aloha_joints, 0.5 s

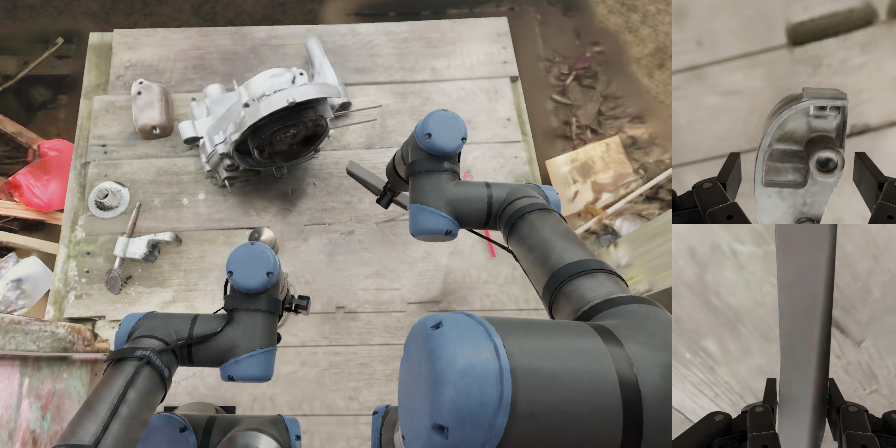R joints 86 -80 125 -141 -81 -240, 493 -112 61, 12 15 -98, -83 56 -2, 33. L joints -92 -76 -152 -42 90 189, 256 119 17, 0 0 -100, 20 98 0, 77. Camera 72 1 979, 35 0 -94, 0 -100 0
[-1.603, -1.330, -2.658, -0.727, 1.564, 3.305, 0.88, 1.505, -1.397, 2.175, -2.464, -1.406, -4.183, 0.38]

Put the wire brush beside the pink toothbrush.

[-1.606, -1.331, -2.658, -0.727, 1.564, 3.302, 0.87, 1.257, -1.658, 2.441, -2.482, -1.407, -4.161, 0.00]
